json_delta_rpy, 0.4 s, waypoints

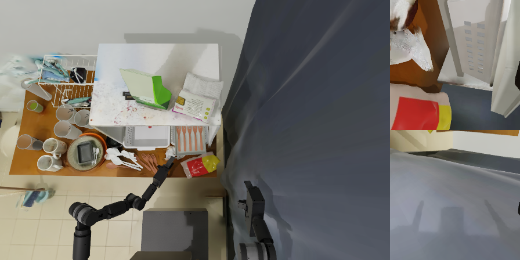R 389 -382 483, 56 1 -83, 83 2 56, 86. L 561 -21 111, 81 -51 -29, 24 -17 96, 86. Camera 414 -162 1458, 25 0 -97, 0 -100 0

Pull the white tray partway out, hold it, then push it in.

{"right": {"position": {"x": -1.0, "y": -2.0, "z": 1.0}, "rotation": {"roll": 0.0, "pitch": 0.1, "yaw": 0.0}}, "left": {"position": {"x": -31.6, "y": -27.8, "z": 46.0}, "rotation": {"roll": -10.5, "pitch": -14.2, "yaw": 6.2}}}
